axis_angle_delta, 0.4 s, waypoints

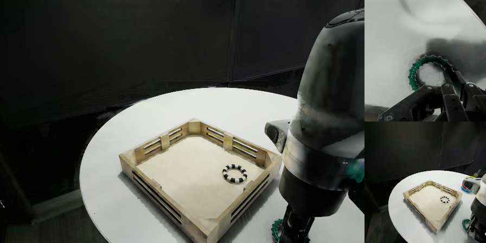R 371 305 23, 0 1 -100, -38 92 1, 11. Camera 281 549 376, 77 -42 -49, -50 -86 -4

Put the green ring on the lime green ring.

position: 0.9 -1.9 9.8; rotation: -0.74 0.67 0.09 0.5; gripper: 0.0
